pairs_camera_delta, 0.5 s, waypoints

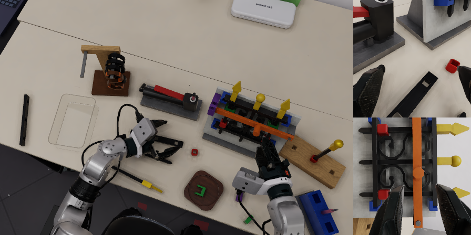R 197 66 767, -16 -78 61, 13 -63 -77, 36. L -19 49 915, 86 -24 45, 44 78 -44, 82. Camera 922, 0 -36 -93

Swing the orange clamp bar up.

R: position x=-8 y=-29 z=+24 rotation rx=-0.5 ry=-0.2 rz=-0.1 grip=-9
